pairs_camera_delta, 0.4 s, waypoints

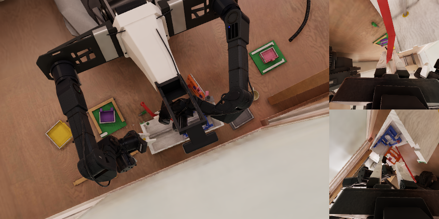R -62 119 1244, 75 -18 63, -64 -45 63, 33. L -40 26 1316, -63 20 75, -16 91 -38, 13. Camera 1494, 0 -15 -99

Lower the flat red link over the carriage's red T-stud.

R: position x=+41 y=-12 z=-23 rotation rx=-9.5 ry=+22.2 rz=-14.5 grip=+1 | L: position x=+31 y=+5 z=-57 rotation rx=-19.3 ry=-16.4 rz=+13.2 grip=-13
